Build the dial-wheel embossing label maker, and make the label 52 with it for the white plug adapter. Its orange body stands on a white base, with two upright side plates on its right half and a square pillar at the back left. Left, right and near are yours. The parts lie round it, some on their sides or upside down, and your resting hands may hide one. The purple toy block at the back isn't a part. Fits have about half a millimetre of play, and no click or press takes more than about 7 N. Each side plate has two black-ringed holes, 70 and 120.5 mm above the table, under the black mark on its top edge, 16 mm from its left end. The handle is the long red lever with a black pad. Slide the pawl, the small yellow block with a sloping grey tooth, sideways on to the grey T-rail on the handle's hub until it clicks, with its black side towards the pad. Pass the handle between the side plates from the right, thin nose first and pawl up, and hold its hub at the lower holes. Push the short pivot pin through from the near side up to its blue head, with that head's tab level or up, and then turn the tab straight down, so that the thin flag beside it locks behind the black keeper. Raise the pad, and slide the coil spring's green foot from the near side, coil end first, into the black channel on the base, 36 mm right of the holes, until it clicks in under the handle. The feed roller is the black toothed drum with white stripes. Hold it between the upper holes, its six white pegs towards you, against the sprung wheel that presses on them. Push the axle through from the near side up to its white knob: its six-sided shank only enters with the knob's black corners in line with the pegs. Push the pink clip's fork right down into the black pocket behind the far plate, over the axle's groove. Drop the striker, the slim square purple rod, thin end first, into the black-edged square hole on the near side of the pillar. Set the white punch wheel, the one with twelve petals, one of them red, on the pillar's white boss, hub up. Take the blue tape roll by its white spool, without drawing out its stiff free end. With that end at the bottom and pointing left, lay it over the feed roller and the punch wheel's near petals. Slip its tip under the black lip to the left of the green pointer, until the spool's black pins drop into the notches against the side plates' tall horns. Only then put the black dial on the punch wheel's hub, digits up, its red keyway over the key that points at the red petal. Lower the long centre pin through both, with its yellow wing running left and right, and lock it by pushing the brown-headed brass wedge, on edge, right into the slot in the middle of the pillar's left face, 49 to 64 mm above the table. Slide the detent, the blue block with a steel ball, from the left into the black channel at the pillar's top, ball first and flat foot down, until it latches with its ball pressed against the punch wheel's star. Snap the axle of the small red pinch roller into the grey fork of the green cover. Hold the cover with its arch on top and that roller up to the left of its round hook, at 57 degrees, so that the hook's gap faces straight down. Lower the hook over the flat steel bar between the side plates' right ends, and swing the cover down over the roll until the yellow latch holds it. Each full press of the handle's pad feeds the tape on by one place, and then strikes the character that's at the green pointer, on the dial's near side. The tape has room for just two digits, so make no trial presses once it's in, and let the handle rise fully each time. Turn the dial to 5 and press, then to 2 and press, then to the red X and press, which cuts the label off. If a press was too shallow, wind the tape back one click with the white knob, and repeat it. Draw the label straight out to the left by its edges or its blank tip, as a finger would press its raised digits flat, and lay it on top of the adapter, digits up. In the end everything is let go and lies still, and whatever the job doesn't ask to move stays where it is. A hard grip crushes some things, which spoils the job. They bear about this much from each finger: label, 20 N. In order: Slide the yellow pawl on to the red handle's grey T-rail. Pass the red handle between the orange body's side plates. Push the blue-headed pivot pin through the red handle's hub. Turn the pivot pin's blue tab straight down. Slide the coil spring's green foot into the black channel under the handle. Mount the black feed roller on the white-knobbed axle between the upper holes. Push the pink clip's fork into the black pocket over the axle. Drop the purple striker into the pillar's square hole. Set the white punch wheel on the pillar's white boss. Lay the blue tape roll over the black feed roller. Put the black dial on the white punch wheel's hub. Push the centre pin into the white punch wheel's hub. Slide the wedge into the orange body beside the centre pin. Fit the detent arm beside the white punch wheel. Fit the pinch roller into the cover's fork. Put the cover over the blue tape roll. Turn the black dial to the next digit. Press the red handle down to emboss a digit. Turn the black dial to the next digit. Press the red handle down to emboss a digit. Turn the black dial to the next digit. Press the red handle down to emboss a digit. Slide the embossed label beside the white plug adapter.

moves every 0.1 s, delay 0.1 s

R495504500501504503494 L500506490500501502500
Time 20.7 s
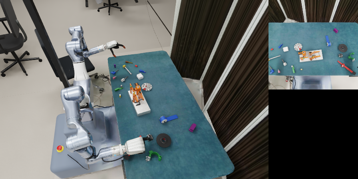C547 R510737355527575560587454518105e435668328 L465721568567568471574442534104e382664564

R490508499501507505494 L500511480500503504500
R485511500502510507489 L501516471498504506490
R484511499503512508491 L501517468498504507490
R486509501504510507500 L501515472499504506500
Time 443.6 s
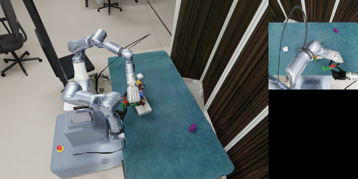C547 R483729415571490570470585543024e472645361 L482716418439579509532535412016e443631474

hold
L500500501
L500500501
L500500500
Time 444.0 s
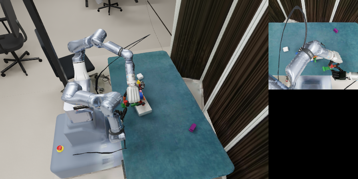C547 R483729415571490570469585544024e472645361 L482717419439579510532536412016e443631474

L500500500
L500500501
hold
hold
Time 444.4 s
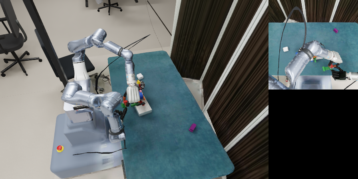C547 R483729415571490570469585544024e472645361 L482717419439579509532535412016e443631474

hold
hold
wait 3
L500501501
hold
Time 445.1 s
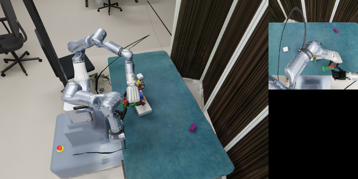C547 R483729415571490570469585544024e472645361 L482717419439579509532535412016e443631474

L500502502
L499502502
L499502502
L499503502
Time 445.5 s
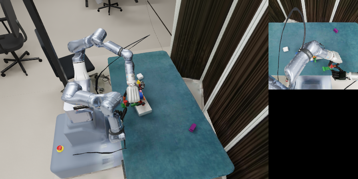C547 R483729415571490570469585543024e472645361 L481717419439579508533535412016e443631474

L499503502
L499502502
L499502502
L499502502
L500502502
L500502502
L499502502
L499502502
L500501501
L501499500
L501499500
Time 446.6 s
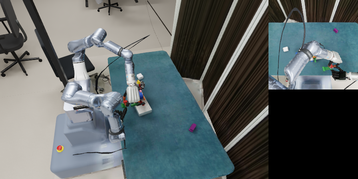C547 R483729415571490570469585543024e472645361 L481717419439579508533535412016e443630474

L501498499
L501497498
L502497497
L502497497
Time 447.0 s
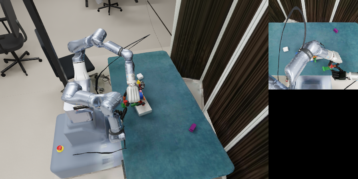C547 R483729416571490570470585544024e472645361 L482716419439578509532536412016e443631474

L501498498
L501498498
L501497497
L501497497
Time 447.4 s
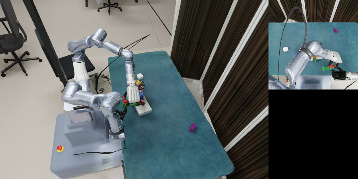C547 R483729416571490570470585544024e472645361 L482716419439578509532536412016e443631474

L501498498
L501498498
L501498498
hold
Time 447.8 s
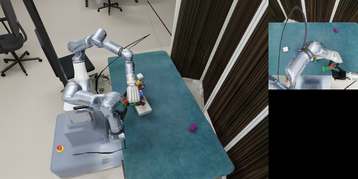C547 R483729415571490570470585544024e472645361 L482716419439579509532536412016e443631474

hold
hold
hold
hold
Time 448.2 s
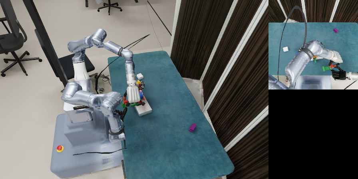C547 R483729415571490570470585544024e472645361 L482716419439579509532535412016e443631474

hold
hold
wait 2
L499501501
L499502502
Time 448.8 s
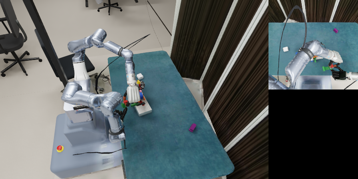C547 R483729415571490570470585544024e472645361 L482716418439579509532535412016e443631474

L499503502
L499503502
L499502502
hold
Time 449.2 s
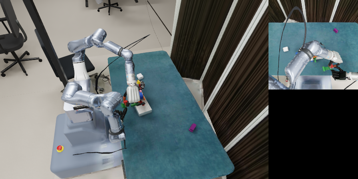C547 R483729415571490570470585543024e472645361 L482716419439579509532535412016e443631474

hold
hold
hold
hold
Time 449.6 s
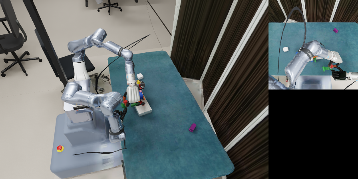C547 R483729415571490570470585543024e472645361 L482716419439579509532535412016e443631474

L500501501500500500516
L500500500500500500516
L500500500500500500512
L500500500500500500505
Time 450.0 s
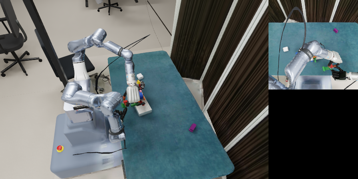C547 R483729415571490570470585544024e472645361 L481717419439579509532535412021e443631474

hold
hold
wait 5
L505488496
L510476493499498500500
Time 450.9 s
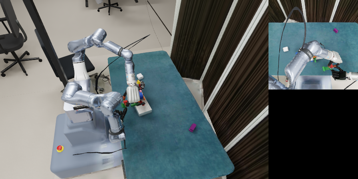C547 R483729415571490570470585544024e472645361 L482716419439578509533535412022e443630475

L510477508497496500507
L506482525496495501507
L506483531496493502505
L506482531495493502507
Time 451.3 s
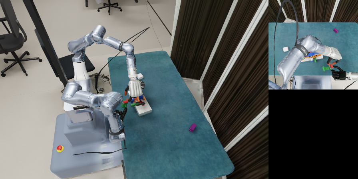C547 R483729415571490570470585544024e472645361 L486706425438578500539531413026e442626480

L506483532495493501506
L506484533495492501500
L503490519497495501500
L501494520498494500506
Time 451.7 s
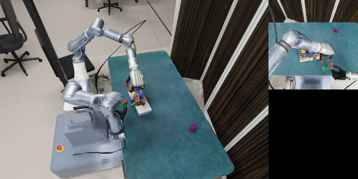C547 R483729415571490570470585544024e472645361 L488701436437577491545527415029e441620489

L499494528497493499506
L503492536496490498505
L503494521497493499500
L501498521498493497505
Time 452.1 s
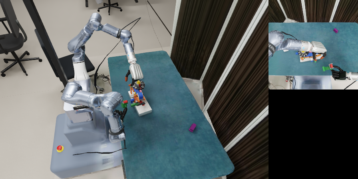C547 R483729415571490570470585544024e472645361 L488698447440578482554523419032e437615498

L497501529498491495505
L498502537497488495500
L500500521498493498500
L498502520498492497500
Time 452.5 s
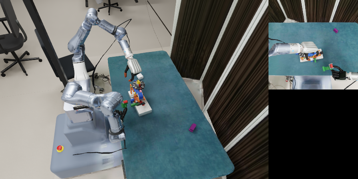C547 R483729415571490570470585544024e472645361 L487699459447580473565517426034e431610508

L495506528498491493500
L495508534498487494500
L495506533498487494505
L494507533497488494505
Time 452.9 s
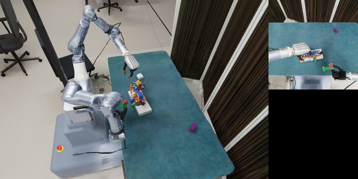C547 R483729415571490570470585544024e472645361 L484702471460585466575508434035e426609517

L495507533497488494500
L495507533497487494500
L494507533497487494500
L494507533497488494500
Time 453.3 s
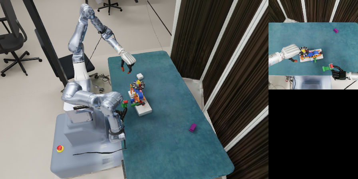C547 R483729415571490570470585544024e472645361 L481706485475588459585499447036e422610526

L494507533497488494505
L494507534497488493505
L494508533498488494500
L493509533498488494500e501518524
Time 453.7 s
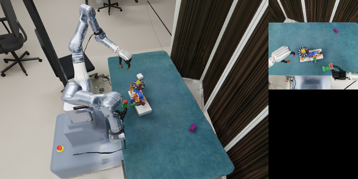C547 R483729415571490570470585544024e472645361 L479708497490589455591490459037e422614533

L493509534497488493500e502523527
L493508533497488493500
L493508532498489493505
L493508532497489493505
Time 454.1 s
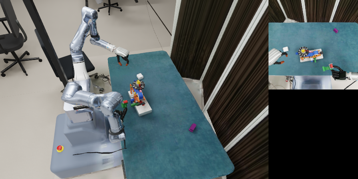C547 R483729415571490570470585544024e472645361 L477712511506588453594480474038e423623543

L493509532497489493500
L493509533498489493500
L493509533498489493500
L493509533498489493500
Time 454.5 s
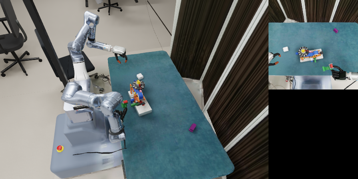C547 R483729415571490570470585544024e472645361 L474716527525585453594468492039e422637553

L493509533498489493505
L493509534499489493505
L493508533499489493500
L493508533498489493500
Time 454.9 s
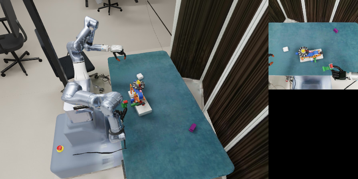C547 R483729415571490570470585544024e472645361 L471719541540581457591458506041e416650560

L493509534498489492500e474526512
L493509533499489493500e472524511
L492509531499490494505
L493508527499491494505
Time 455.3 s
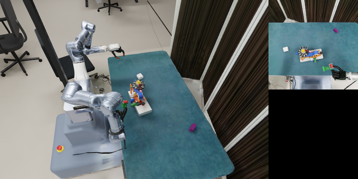C547 R483729415571490570470585544024e472645361 L468723554554575462584450520042e408659563

L495507523499492495500
L496505518499494496500e481512503
L497503512499496497500e482507502
L497504509499497498500
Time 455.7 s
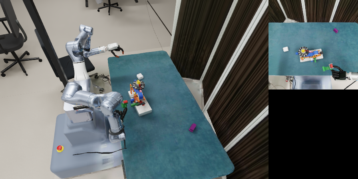C547 R483729415571490570470585544024e472645361 L467725562562571467579445528043e402665564

L498503508500497498500
L498503509500497498500
L499502508499497498500
L499502507499497499500e488503501
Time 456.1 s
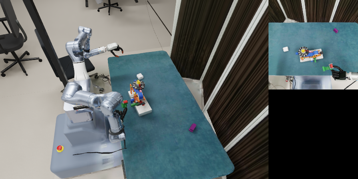C547 R483729415571490570470585544024e472645361 L466726565565569469576443531043e399668565

L498502507500498499500e487503501
L498502507500498499500
L499502504
L500501502
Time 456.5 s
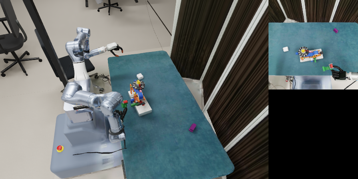C547 R483729415571490570470585544024e472644361 L466726567567568470574442533043e397669565

hold
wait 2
R504499503497500498490
R507497506493500496490
R513493509488500494490
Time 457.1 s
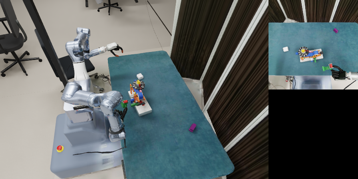C547 R484729417571491570472587540024e471640363 L466726568567568470574442534043e396669565

R515492510485499493490
R517491513484498491490
R517491513484498491490
R517490513484499491490
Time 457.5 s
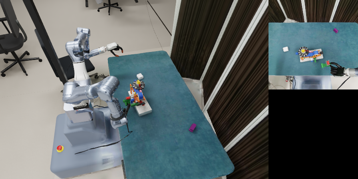C547 R490726421569499572479596521024e469628372 L466726568567568470574442534043e396669565

R517491513483499491490
R517491514483498491490
R516490514483497491490
R516491514483497491490
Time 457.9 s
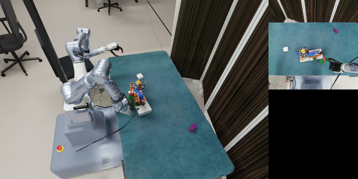C547 R497723426569508572491600498024e462616386 L466726568567568470574442534043e396669565

R515492515483496490490
R516492514483496490490
R517492514483497491490
R517492514482497491490
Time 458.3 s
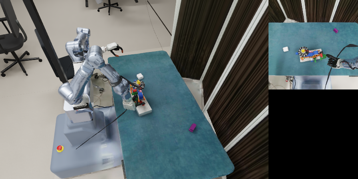C547 R504720432569517570503597474024e453611406 L466726568567568470574442534043e396669565

R516492515482496491490
R516492515482496491490
R515493514483497492490
R509496509490497495490
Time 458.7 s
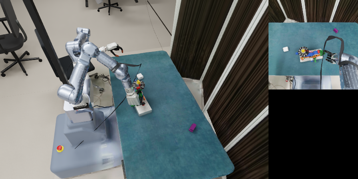C547 R511716438571526566516585449024e441617428 L466726568567568470574442534043e396669565

R507500508492498496490
R508503507491499496490
R506503510492498496490
R503505505496499498490
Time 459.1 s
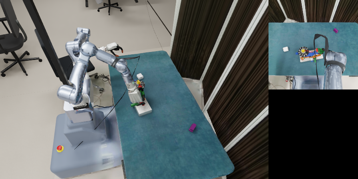C547 R514717441571529564521578441024e436623436 L466726568567568470574442534043e396669565

R500506503
R500506502
R500507503
R500507503
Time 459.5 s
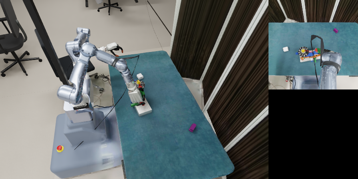C547 R514719442571530564522577440024e435625439 L466726568567568470574442534043e396669565

R500506503
R500503501
hold
hold
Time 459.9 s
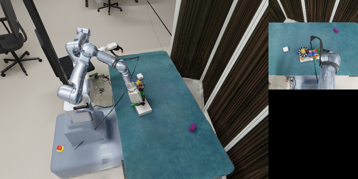C547 R514721443571530564522577440024e436627439 L466726568567568470574442534043e396669565

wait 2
R500502501
R500504501
R500505500499500500490
R500504500
R500504500
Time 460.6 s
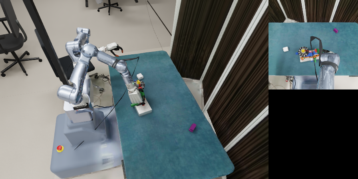C547 R514723443571530564522576439024e436627440 L466726568567568470574442534043e396669565

R500504500500499501490
R500502500
hold
hold
